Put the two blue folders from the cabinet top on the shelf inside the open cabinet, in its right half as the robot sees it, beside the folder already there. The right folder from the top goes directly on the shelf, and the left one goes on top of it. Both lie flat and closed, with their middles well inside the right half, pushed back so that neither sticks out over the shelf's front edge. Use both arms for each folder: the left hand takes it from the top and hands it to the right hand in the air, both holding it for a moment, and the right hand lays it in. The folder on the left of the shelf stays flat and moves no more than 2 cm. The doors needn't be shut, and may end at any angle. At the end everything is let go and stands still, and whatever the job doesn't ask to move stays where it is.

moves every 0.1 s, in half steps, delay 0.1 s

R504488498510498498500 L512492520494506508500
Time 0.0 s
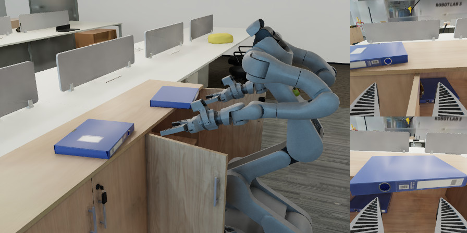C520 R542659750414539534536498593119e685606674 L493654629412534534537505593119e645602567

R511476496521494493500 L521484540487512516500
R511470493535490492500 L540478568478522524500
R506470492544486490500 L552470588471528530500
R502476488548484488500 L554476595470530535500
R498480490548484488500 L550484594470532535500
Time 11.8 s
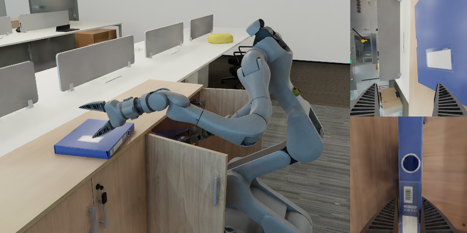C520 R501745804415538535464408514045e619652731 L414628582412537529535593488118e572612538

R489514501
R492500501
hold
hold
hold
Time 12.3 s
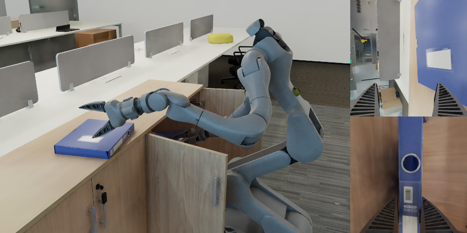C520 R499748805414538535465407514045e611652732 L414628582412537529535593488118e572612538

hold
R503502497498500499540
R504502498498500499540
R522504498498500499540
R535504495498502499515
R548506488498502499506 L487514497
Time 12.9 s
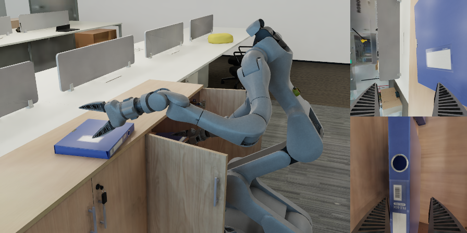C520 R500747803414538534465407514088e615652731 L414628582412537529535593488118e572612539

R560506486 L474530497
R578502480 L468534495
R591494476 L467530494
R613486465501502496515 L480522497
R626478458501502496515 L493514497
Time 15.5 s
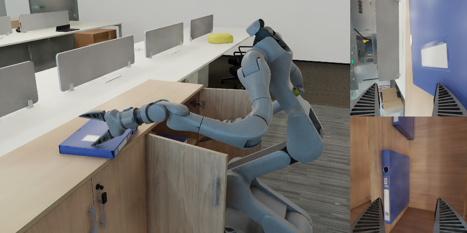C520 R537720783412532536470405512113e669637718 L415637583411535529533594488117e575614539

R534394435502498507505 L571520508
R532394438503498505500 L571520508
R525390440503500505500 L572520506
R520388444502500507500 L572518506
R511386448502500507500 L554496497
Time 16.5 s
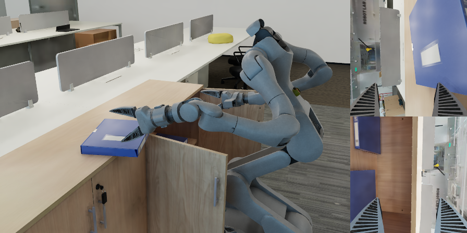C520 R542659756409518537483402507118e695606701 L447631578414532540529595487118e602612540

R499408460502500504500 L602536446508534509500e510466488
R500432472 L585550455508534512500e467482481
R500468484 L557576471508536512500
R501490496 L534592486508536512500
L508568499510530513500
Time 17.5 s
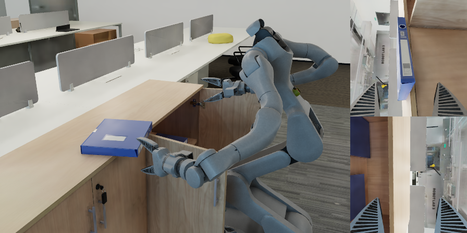C520 R542641749408515537486401506118e698595697 L469656568435516575511599488118e582603534

L496492499
L496496499
hold
hold
L485502516499500502494
L472506531500500500494
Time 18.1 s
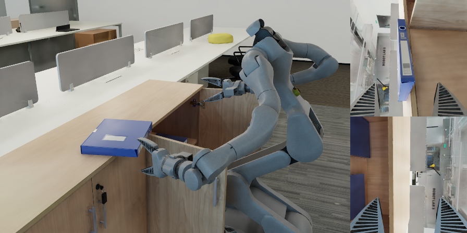C520 R542641749408515537486401506118e698595697 L468656568437515576510599488117e579602534

L458502549502500501485
L452502556502500504489e479496501
L456500552502500504489e475482496
L466510536497500500494
L480502522497500500460
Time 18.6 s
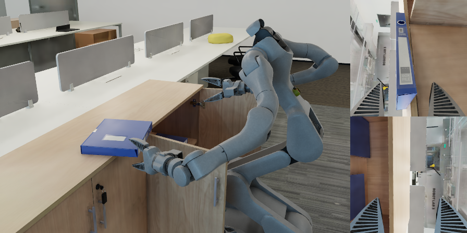C520 R542641749408515537486401506118e698595697 L459659579436515576510599489097e575603535

L490492510500500503460
L497492503502500501460
L499496502500500500460e497492497
L497496500500500500460
L499496502502500501460
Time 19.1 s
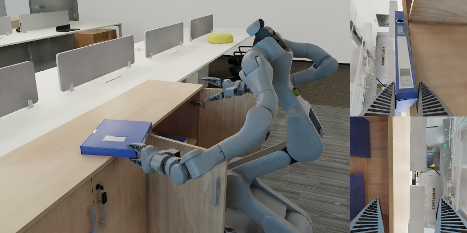C520 R542641749408515537486401506118e698595697 L457659581436515575510599488047e574603535

L500496500502500501460
L498496499500500500460
hold
hold
hold
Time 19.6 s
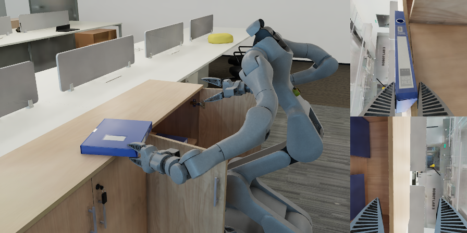C520 R542641749408515537486401506118e698595697 L457659581436515576509599488047e575602534

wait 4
L504476508
L506450515
L518448538
L529456554e547462486
L539470575498504499490e550466489
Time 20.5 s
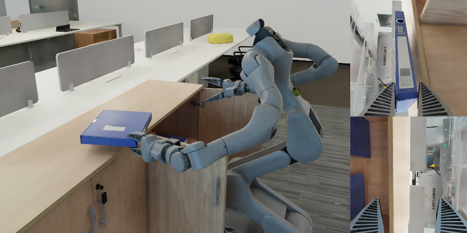C520 R542641749408515537486401506118e698595697 L457647586436513575508599489047e581600533

L548492590497506497490
L551498605498508499490
L551498613500508500490
L551502618501506498490
L551500618501506498490
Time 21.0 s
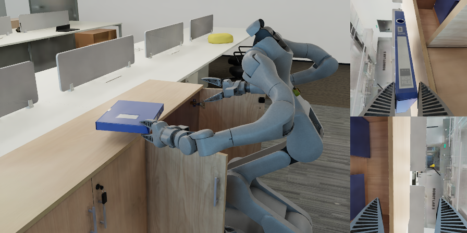C520 R542641749408515537486401506118e698595697 L469644611440515579508599488047e593597533

L551498618500506500490
L550496620499506502490
L550498620499506502490
L548496619502506501490
L547492617502506501490
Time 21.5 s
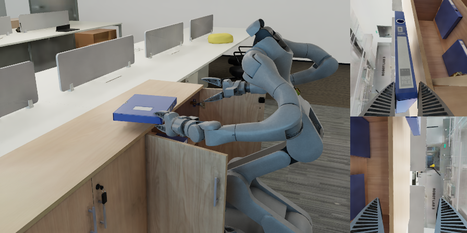C520 R542641749408515537486401506118e698595697 L482646641444515582509599487047e599603535

L544490618500506503490
L544488618500506503490
L541486618500506503490
L541486618499506504490
L540484617501506506490
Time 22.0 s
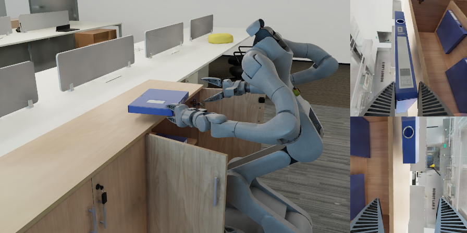C520 R542641749408515537486401506118e698595697 L495647672449516585509599487047e596613540

L538482615502506504490
L535480616502506504490
L535478616501504506490
Re498504490 L532478616502504507490
Re498504490 L531476615503504505490e462578580
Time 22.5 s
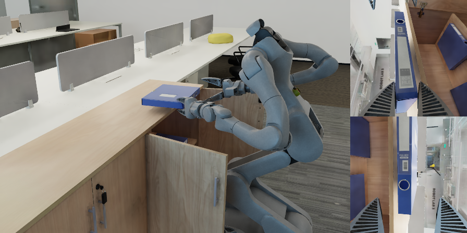C520 R542641749408515537486401506118e698595697 L508647703455517588508599486047e588631551

L529482613502504504490e467574589
L518482589
L510484567503502503490
L501488534
L494492511
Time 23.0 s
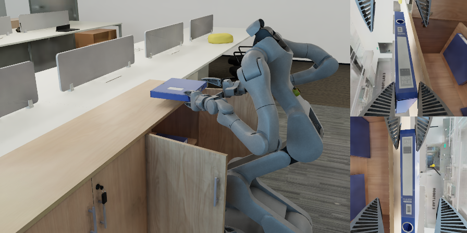C520 R542641749408515537486401506118e698595696 L516645725458515589507599487047e584645569

L496496502
hold
L499496502
L499496502
hold
hold
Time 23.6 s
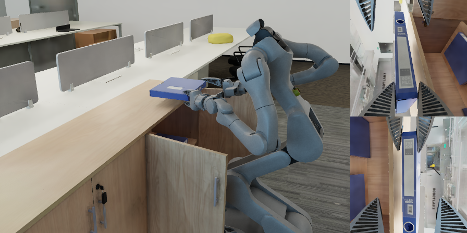C520 R542641749408515537486401506118e697596696 L515645726457514589506599487047e583646570

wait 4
R481504508500500500495
R462508516500500500495
R444504522500500503487
R436504525500500503490
R439502525499502504489
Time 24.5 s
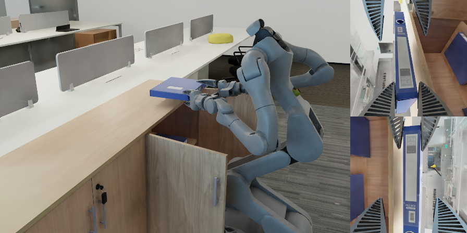C520 R534644752408516537485401505104e694607698 L516645726458514589506599487047e583646570

R444500522499502504494
R469498513499500502460
R489494504499500502460
R499498502499500502460
R500500500499500502460
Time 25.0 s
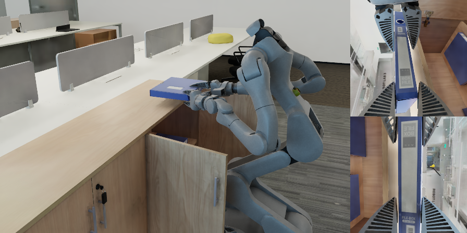C520 R525644755408515537486401505048e687620701 L516645726458515589506599487046e583646570

R500500500497500500460
R500500500498500499460
R500500500500500500460
hold
hold
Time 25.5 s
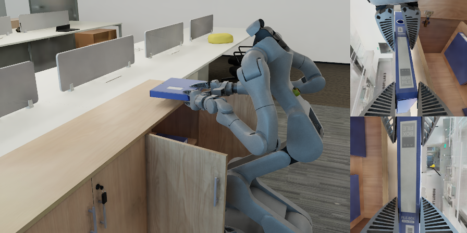C520 R525644756408515537486401506044e687620702 L516645726458514589506599487046e583646570

hold
hold
L500500497500500500540
L501500496500500500540
L509496479500500500540
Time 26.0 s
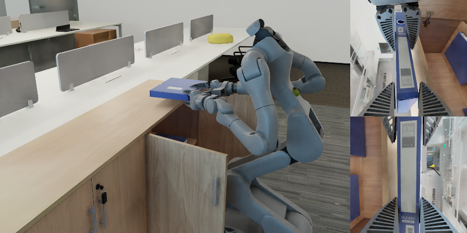C520 R525644756408515537486401505044e687620702 L516644726457514589506599487063e583645569

L518498465498500499524
L528494446498500499527
L532490431498500499519
R529500495 L538490415498500496516
R557502492498500499490 L539488403498500496510
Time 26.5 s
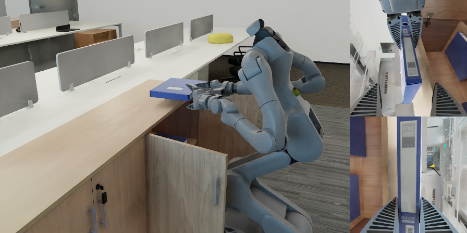C520 R526644755408514537487401505044e688617701 L519639713457513589504599488112e588637558

R598510487498500496490 L532496418497502495506
R626514481498500493490 L525504438497502495500
R641522478496500489490 L515508468
R644524477496500489490 L515514491
R627542482496500489490 L506508499
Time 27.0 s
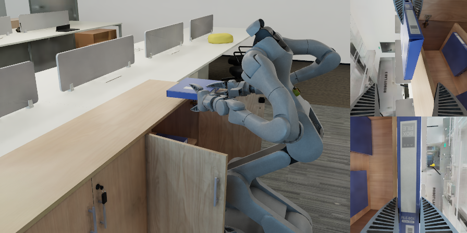C520 R553643753409516538486401506044e700587696 L523636698457514589505599487118e594618542

R612558488496500489490 L503506500
R581580498494498488490 L503506500
R557602505494498488490 L503506500
R523614513496498489490e501574511 L503506500
R501622521495500491490 L503504500
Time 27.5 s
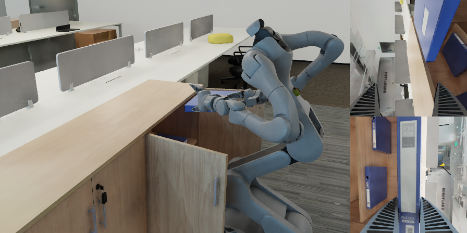C520 R575663752411526536475404510044e700574696 L524637698457514589505599487118e594618542

R475618534497500495490
R459610541498500496490 Le510504503
R436598554 Le512504504
R423590564 L496500499
R413586566 L496502499
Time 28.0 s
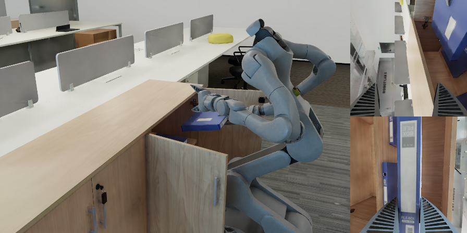C520 R568693762413533537470406513044e696602703 L524637698457514589506599487118e595618542

R412586565502498504490
R409584568
R408580570
R398568569
R389558567
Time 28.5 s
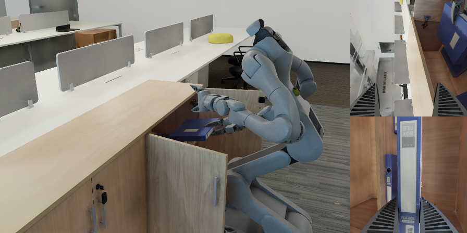C520 R549717778413532536470405512044e678630714 L524637698457514589506599487118e595618542

R378544566
R373534565
R368528566
R366526564
R376522559
